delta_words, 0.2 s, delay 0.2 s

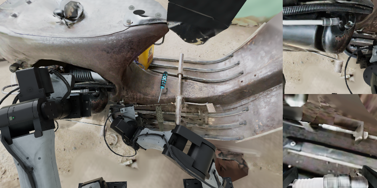R -63 801 304, -9 62 78, 98 -9 18, 75. L -234 497 229, -3 86 50, 100 0 7, 98. Camera 1068, -1 88 48, 100 1 0

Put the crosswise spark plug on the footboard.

R left 18 up 4 away 5 tipaway 2 ccw 1 tipleft 4 close 5 L right 0 tipaway 0
